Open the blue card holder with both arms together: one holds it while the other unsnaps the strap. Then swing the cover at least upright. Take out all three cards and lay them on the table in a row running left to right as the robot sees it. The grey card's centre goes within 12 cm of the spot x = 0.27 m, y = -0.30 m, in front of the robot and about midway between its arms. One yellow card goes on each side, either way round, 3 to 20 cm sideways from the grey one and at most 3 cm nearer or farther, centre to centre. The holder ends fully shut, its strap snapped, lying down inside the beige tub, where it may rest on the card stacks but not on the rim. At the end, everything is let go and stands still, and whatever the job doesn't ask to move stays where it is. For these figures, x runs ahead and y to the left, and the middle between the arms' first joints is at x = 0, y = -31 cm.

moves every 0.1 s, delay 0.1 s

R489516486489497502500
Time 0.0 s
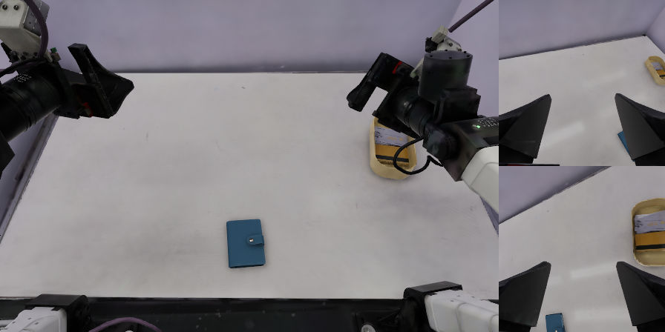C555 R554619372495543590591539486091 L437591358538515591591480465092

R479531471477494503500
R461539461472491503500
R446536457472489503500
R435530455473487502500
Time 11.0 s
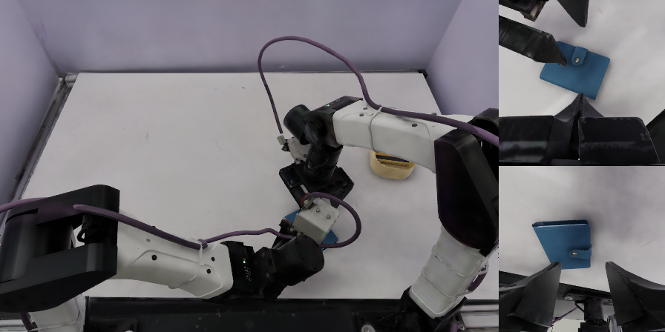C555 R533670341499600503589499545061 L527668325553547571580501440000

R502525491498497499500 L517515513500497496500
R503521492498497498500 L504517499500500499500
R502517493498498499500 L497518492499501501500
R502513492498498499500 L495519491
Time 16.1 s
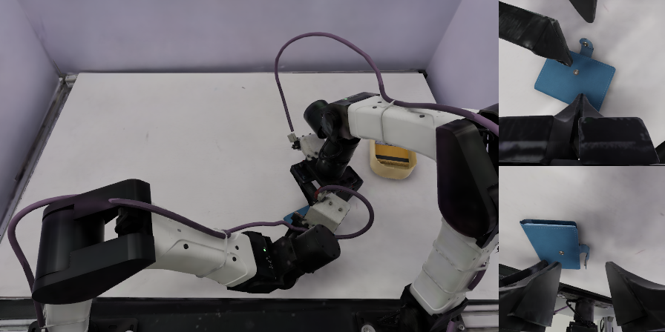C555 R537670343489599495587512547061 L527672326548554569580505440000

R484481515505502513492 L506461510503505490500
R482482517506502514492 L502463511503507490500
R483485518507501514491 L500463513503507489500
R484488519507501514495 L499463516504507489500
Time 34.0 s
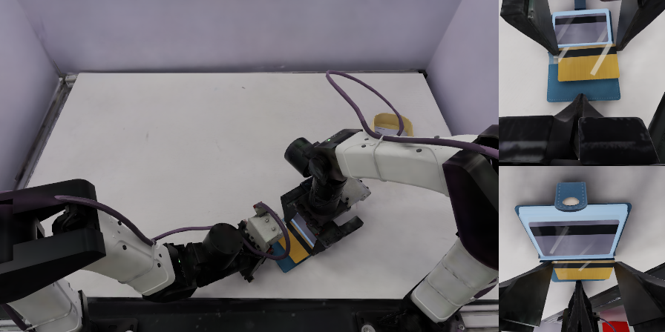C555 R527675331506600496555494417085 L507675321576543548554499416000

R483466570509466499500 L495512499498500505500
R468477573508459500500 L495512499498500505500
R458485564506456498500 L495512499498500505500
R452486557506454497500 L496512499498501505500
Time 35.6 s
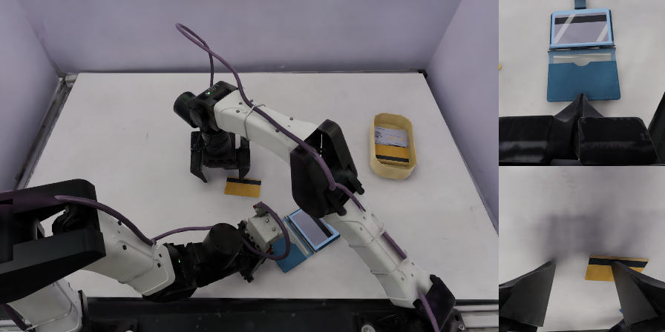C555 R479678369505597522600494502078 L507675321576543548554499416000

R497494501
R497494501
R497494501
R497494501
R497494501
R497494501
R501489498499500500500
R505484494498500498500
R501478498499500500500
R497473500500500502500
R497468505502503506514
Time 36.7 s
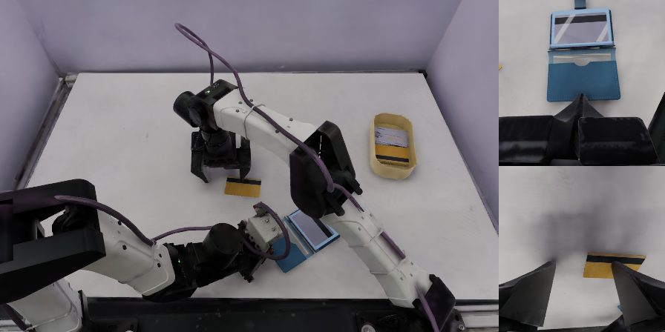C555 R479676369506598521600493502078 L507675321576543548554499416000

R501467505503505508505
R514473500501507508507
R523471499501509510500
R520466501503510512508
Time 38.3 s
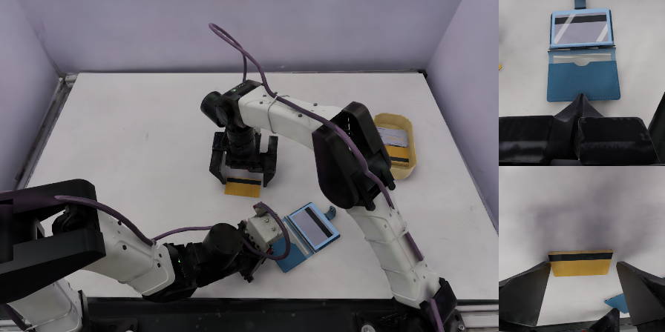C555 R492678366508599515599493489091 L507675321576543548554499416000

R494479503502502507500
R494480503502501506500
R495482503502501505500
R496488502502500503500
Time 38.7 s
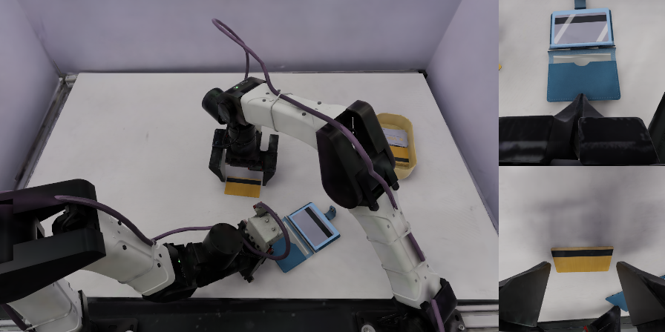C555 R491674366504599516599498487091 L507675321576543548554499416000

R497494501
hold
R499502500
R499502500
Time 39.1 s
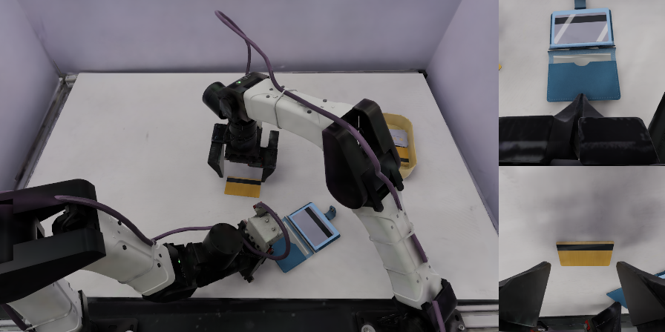C555 R491672366503599517599500487091 L507675321576543548554499416000

R499502500
R499502501
R499502501
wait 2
R500502501
R500503500
R501504500
R501504499
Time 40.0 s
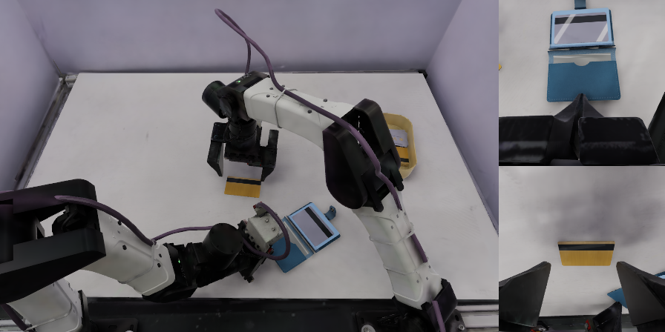C555 R490672367502598517599500487091 L507675321576543548554499416000

R503506499499500498500
R505509498499500497500
R503512499
R502515500499500498500
R502517500
R502517500
R504516498
R506517495498500497500
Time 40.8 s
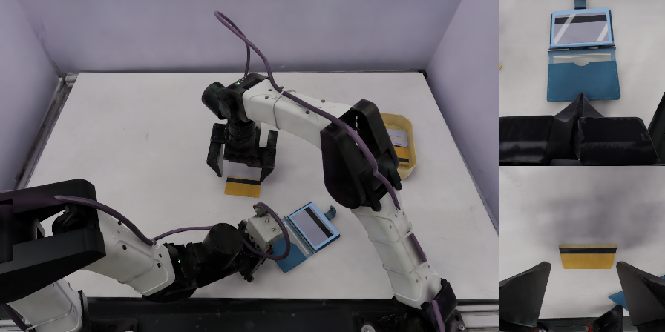C555 R489673368501598518599501487091 L507675321576543548554499416000

R508517494497500496500
R507515494497500496500
R507514495498500497500
R507514495498500497500
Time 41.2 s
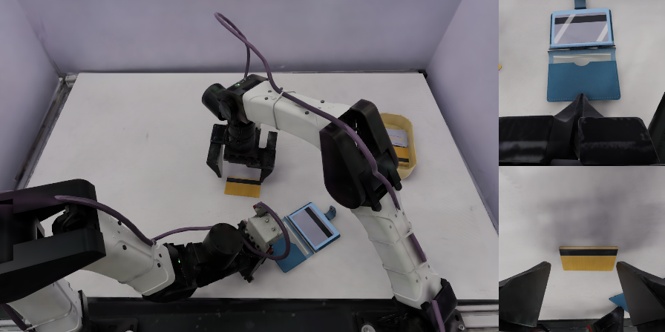C555 R490674368502598518599501487091 L507675321576543548554499416000

R507513495498500497500
R506512495498500497500
R506510495498500497500
R504507497
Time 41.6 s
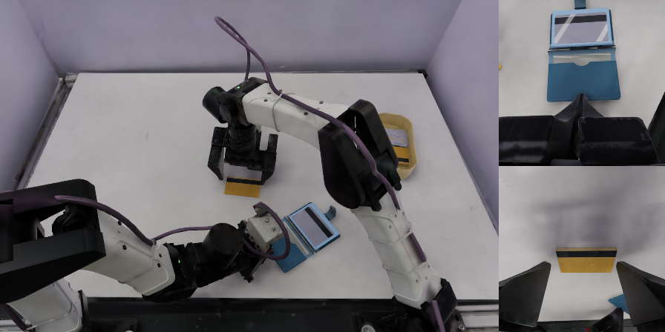C555 R491676367503599516599499487091 L507675321576543548554499416000

R503505499
R501503500
hold
hold
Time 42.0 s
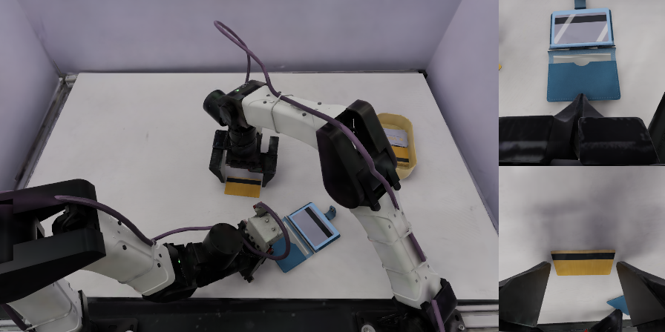C555 R491678366505599516599497487091 L507675321576543548554499416000

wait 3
R499499501
R498500501
R498501501
R498501501
R498500502
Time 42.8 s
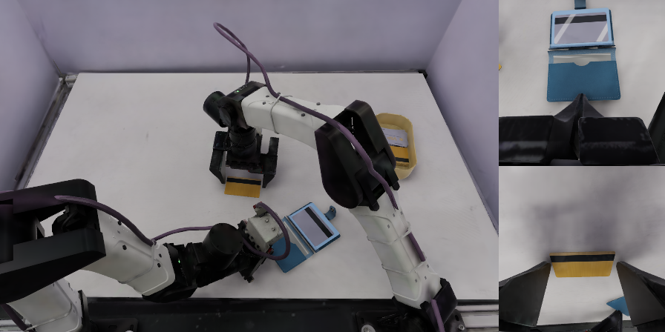C555 R492679366505599515599497487091 L507675321576543548554499416000

R498500502
R499501502
R499501501
hold
R499501501
R499501501501500501494
R499501501501500501494
R499501501501500501489
R501501500500500500490
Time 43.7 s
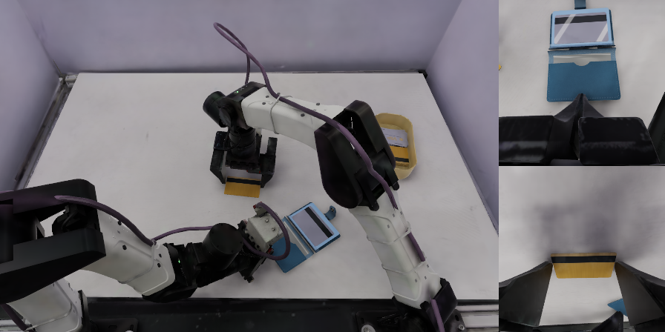C555 R491679366504599516599498487085 L507675321576543548554499416000

R502501499500500499492
R501501499500500500493
R501501499500500500494
R502501500500500499494
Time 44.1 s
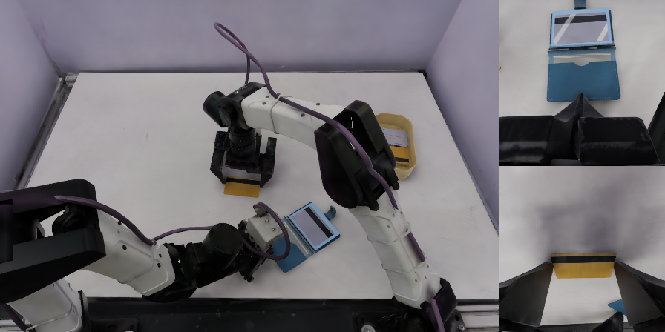C555 R491679366504599516599498487084 L507675321576543548554499416000

R501501499500500499504
hold
hold
R502501500
R502501500
R502501500
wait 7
R503498498499500499500
R504496496498500498500
R504493496
R502490497
R501488498499498499500
R501485498499497499500
R496485498499496499500
R490484498499495499500
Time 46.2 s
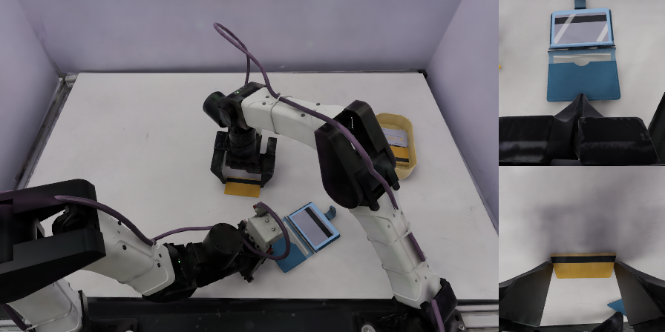C555 R492679366506599516599496487084 L507675321576543548554499416000

R480484499499493500500
R470486500500492501500
R467489498499491502500
R469490496499491502500
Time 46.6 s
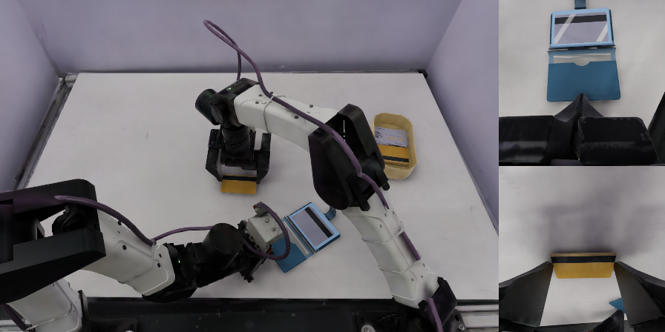C555 R486677368506598518600495492084 L507675321576543548554499416000

R475490497499491503500
R478490499500492503500
R482490500501493504500
R483491501502493505500
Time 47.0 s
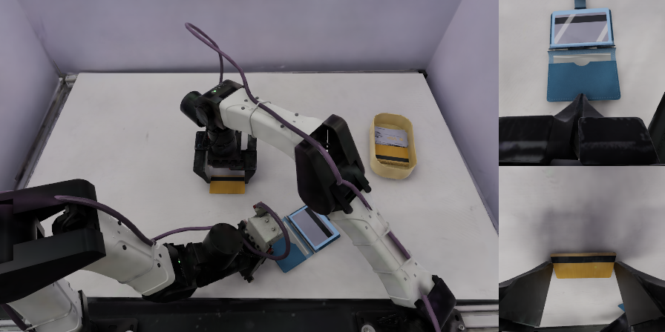C555 R480678368505598519600496498084 L507675321576543548554499416000

R488493499501495504500
R489496499501496504500
R490497499500497504500
R491499498500498504500
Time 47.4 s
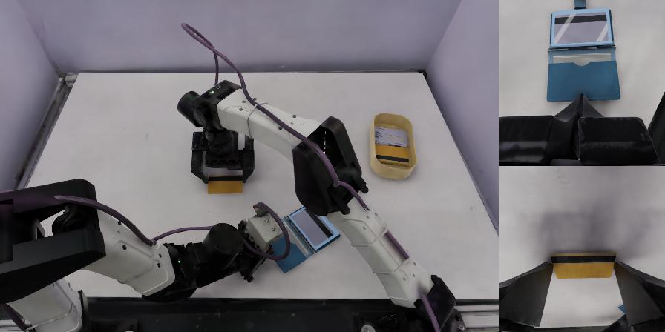C555 R480678368504598519600496500084 L507675321576543548554499416000

R492500497499498503500
R493501496499498503500
R493501496499498502500
R493501496499498502500
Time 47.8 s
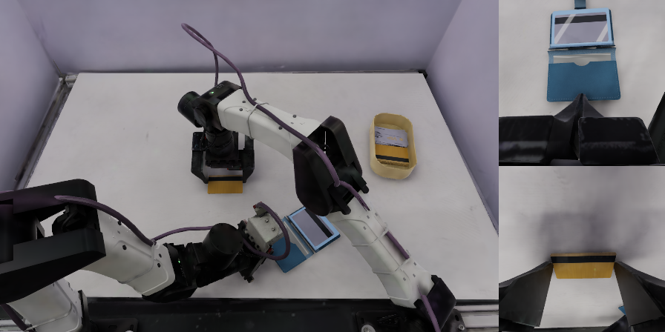C555 R480678368504598519600496500084 L507675321576543548554499416000

R493501496499498502500
R493501496499498502500
R493501496499498502500
R493501496499498502500
R493500496499498502500
R493501496499498502500
R494501496498499502500
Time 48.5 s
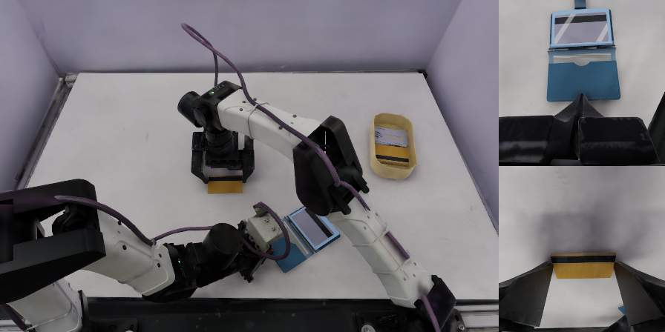C555 R480678368504598519600496501084 L507675321576543548554499416000

R494501496498499502500
R495500496
R497500497
hold
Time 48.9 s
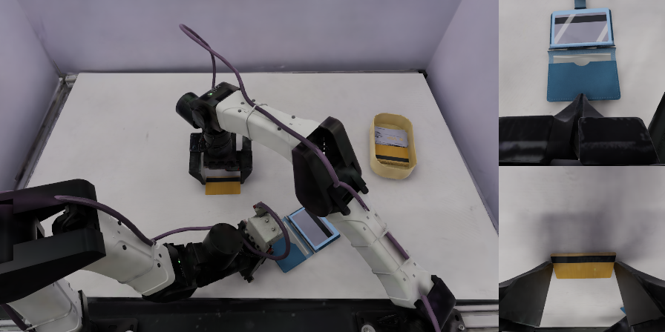C555 R478679367502598519600497502084 L507675321576543548554499416000

hold
hold
R501499500500500500514
R501499501500500500508
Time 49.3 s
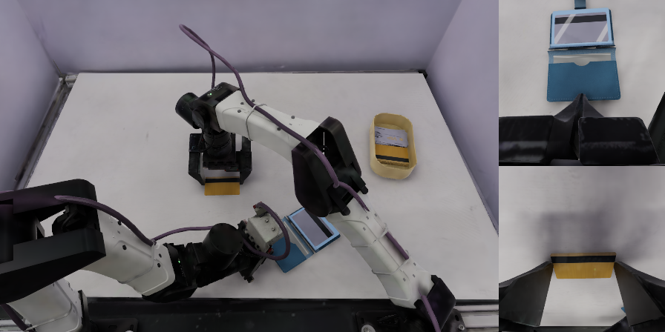C555 R478679367502598519600498502085 L507675321576543548554499416000

R501500501500500500507
R502499501
R501499501
R501499502
R506492497498500498500
R511485492496500495500
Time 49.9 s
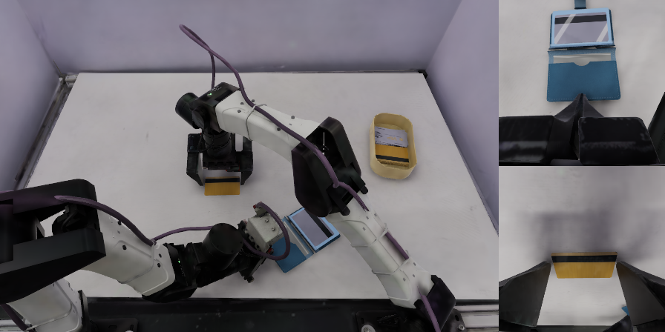C555 R478679367501598518600498502091 L507675321576543548554499416000

R508476495498500497500
R503466500500500500500
R495462507505499505500
R489463511508497509500
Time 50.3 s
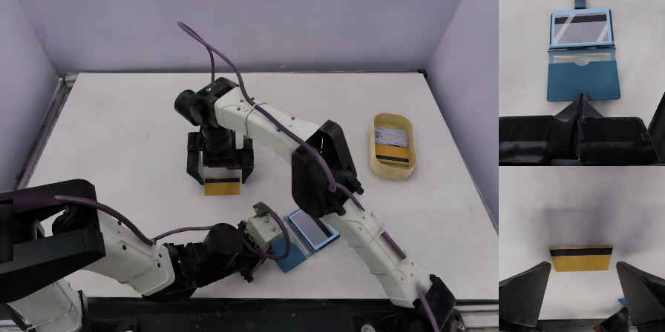C555 R478673367502598517600498503091 L507675321576543548554499416000

R513470500505491507500
R535468492502486505500
R556464485502482507480
R560457492506480512480
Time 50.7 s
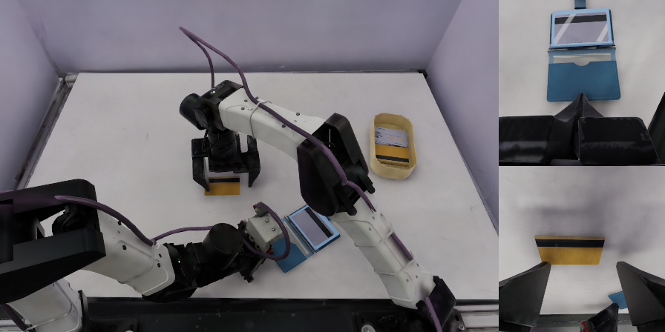C555 R488675360505599510599494514087 L507675321576543548554499416000

R566465492507479514465
R567476489507476513479
R566487485506475512466
R566492483506475511480
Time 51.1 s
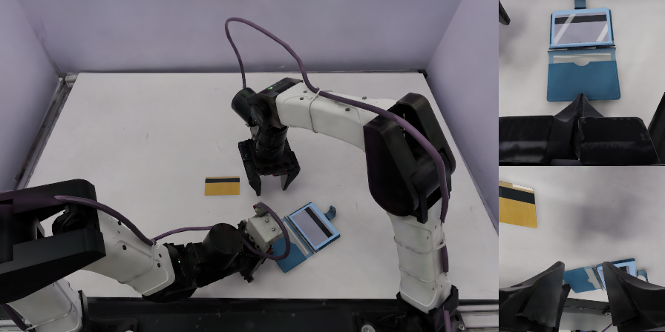C555 R513670353496600508595501531047 L507675321576543548554499416000

R556496487507477511476
R546500491508479511489
R525504498508482510492
R510508501508485509500
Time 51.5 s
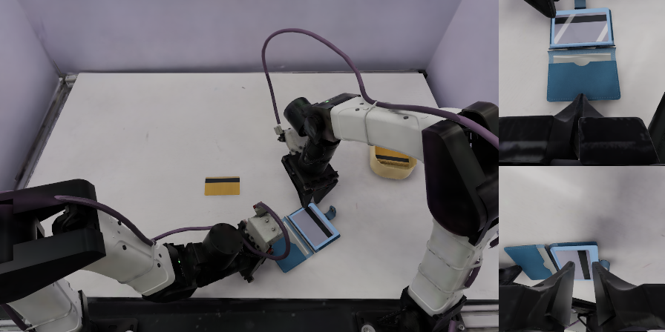C555 R531673347489599506588507547023 L507675321576543548554499416000

R500505504507491507500
R498502504506497505500
R498498505505499505500
R498497504504500504500
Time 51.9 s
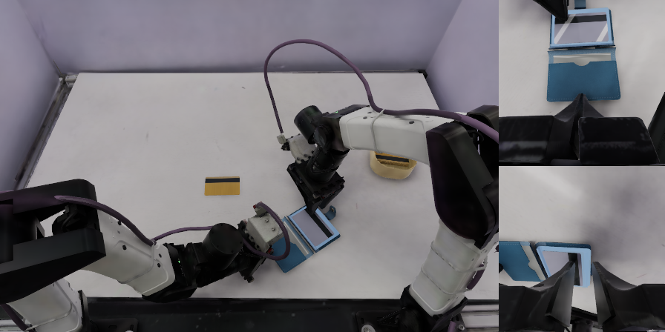C555 R532676347486599507585508553023 L507675321576543548554499416000

R499498502504500504500
R499500502503500503500
R499501501503501503500
R499503500503501503500
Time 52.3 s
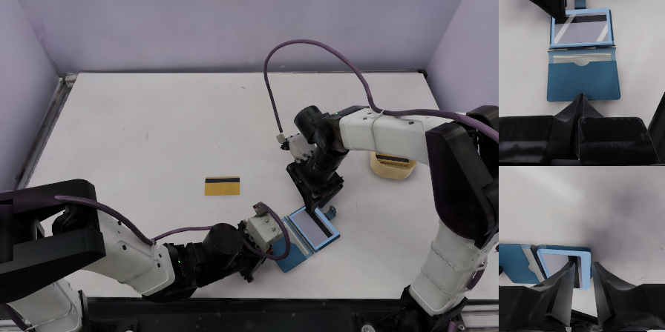C555 R532676348486599507584508553023 L507675321576543548554499416000

R500503499502501503500
R501504498502501503500
R501504498
R501504498
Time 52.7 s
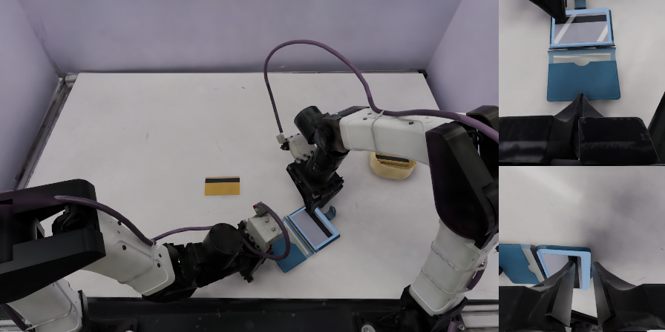C555 R532677348485599508584508553023 L507675321576543548554499416000

R501504498
R501504498
R501504498
R501503498
R501504498
R501504498
R501504498
R501503498
R501504498
R501504498
R501504498
R499503498501501502493
R497502498500501502493
R496502497499500504490
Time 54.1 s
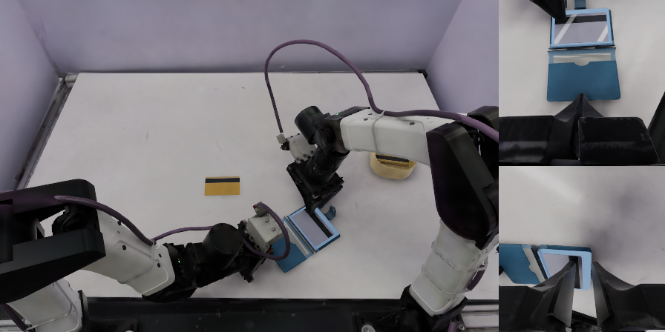C555 R531676347484598507584510553017 L507675321576543548554499416000

R497502498499500504494
R496500496497500507494
R493499494496500509495
R492496492494499511506
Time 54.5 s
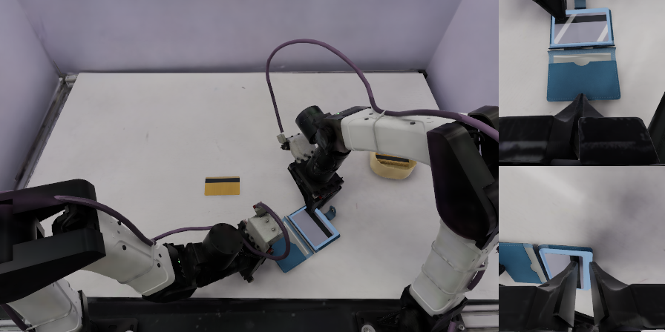C555 R531676348482598506584512553014 L507675321576543548554499416000

R491493491493499513500
R489489488490498516500
R487484486488498519500
R489481492490500519500
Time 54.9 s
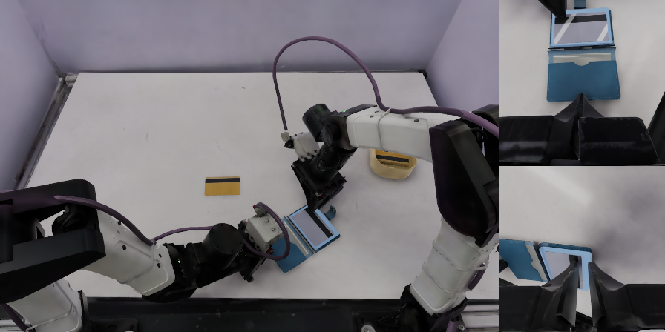C555 R532676348475597502583520553012 L507675321576543548554499416000

R491479498492502517500
R491481498494502514500
R490485498496501511500
R490487498498500508500
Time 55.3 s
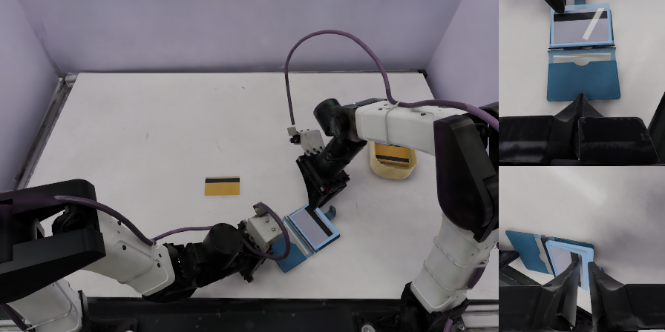C555 R532674348467594497581530549012 L507675321576543548554499416000

R491488498498500507500
R491488498498500507500
R491489498499500507500
R491490498499500507500
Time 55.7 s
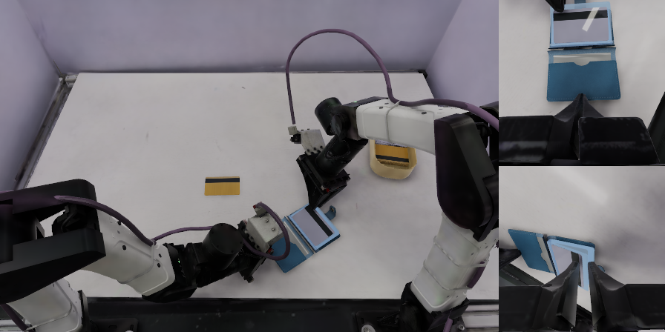C555 R531673348466594496581532549012 L507675321576543548554499416000

R492492498499500506500
R493492498500500505500
R496494500
R497496500
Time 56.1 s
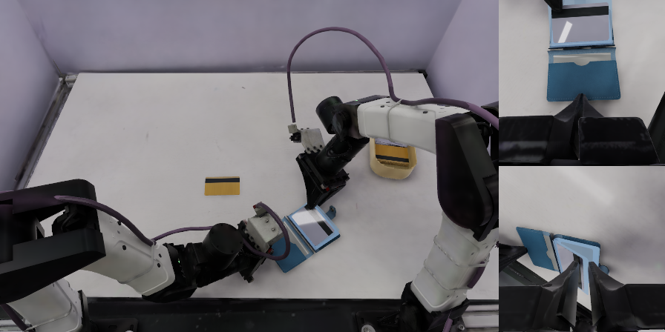C555 R530672347462592495579536549012 L507675321576543548554499416000

R498496500
R498497500
hold
R502501502
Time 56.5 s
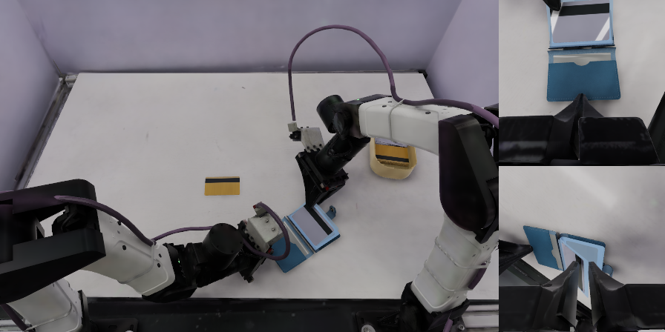C555 R528671346458591494578539549012 L507675321576543548554499416000

R505503502501500496500
R505503502501500496500
R505503502501500496500
R505503503502500496500
R505503503502500497500
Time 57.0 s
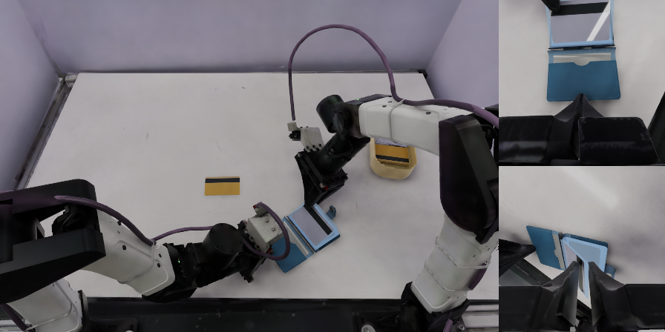C555 R528671346458591494578539549012 L507675321576543548554499416000

R505503502501500497500
R505503502
R505502501
R491489493494501509514
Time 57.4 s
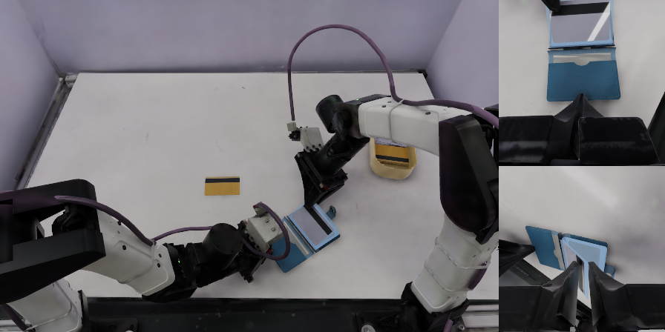C555 R528671346459591494578538549012 L507675321576543548554499416000

R479476485488502521507
R477475489493505518510 L493490500497498509500
R477477496500507512500 L486481500493496517500
R476478497508509504513 L486460498497496509500
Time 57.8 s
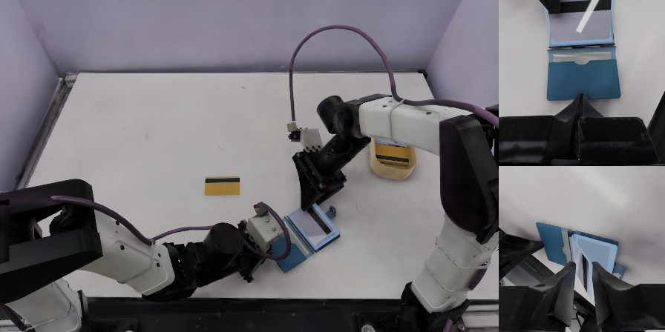C555 R526668344453588492577546545024 L505676320572551547554500416000

R473480492512510499510 L494438499503497495500
R467488483512508495517 L491433495507497484500
R465495480511507492511 L487433491509497479500
R464504480508506491518 L482444488509497479500
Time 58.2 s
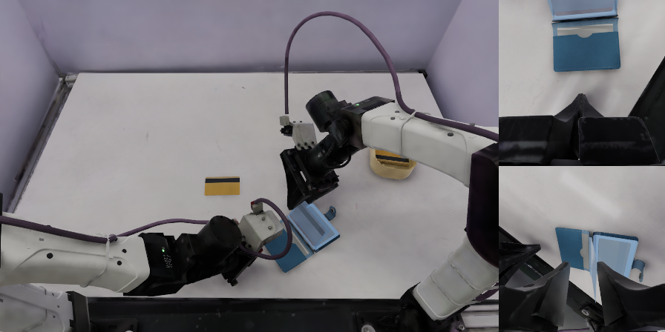C555 R516661340456590506580536548043 L494669314566560545554503416000

R464511480507505491511 L485451488508497479500
R466519480503503491514 L503456498508498479500
R469524481500501492507 L518459505507498480500
R474532484495500493507 L526463511506498482500
